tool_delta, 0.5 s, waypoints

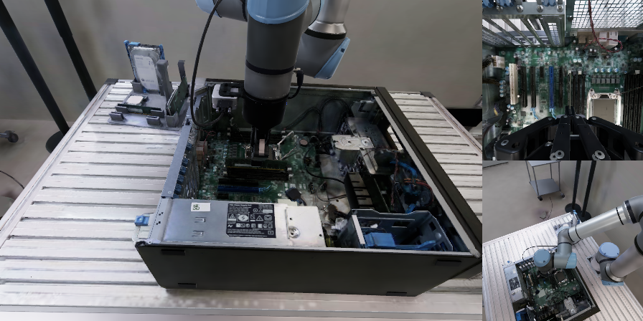R 50 382 368, 0 100 0, 4 0 100, 3. Camera 468, 3 72 69, 100 -4 0

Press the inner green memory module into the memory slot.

R491503514500500500497
